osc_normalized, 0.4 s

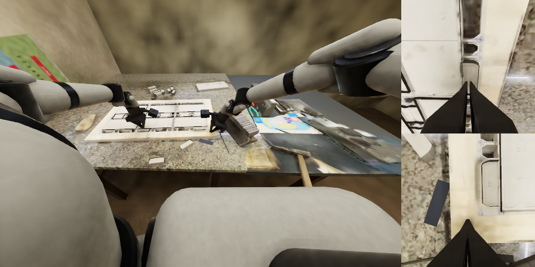R 508 -3 31, 1 43 -90, 100 1 2, 0. L 532 383 46, 2 1 -100, -100 -4 -2, 3. Base. Camera 63 59 468, 70 0 -72, -1 -100 0

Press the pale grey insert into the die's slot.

[0.000, 0.000, 0.000, 0.000, 0.000, 0.000, 1.00, -0.010, -0.005, -0.023, -0.002, 0.004, -0.001, 0.90, 0.000, 0.000, 0.000]
